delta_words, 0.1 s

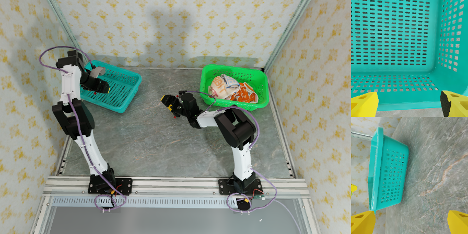R -48 867 581, -74 36 57, 44 90 0, 71. L -378 789 611, 25 94 24, 94 -17 -31, 61. Camera 956, 0 87 50, 100 0 0

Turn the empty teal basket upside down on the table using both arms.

R left 52 up 15 away 14 ccw 5 tipleft 10 close 1 L right 5 up 1 near 5 tipnear 1 cw 1 tipright 1 close 1
